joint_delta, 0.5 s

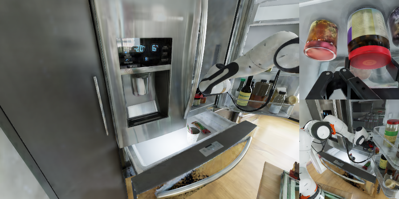R joints -27 27 -4 -107 5 172 -5, 676 -396 91, 52 -33 -79, 50 87 -4, 63. Camera 257 531 499, 66 -61 -43, -69 -73 -2

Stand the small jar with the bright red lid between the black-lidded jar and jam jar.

R487506512502525518498460
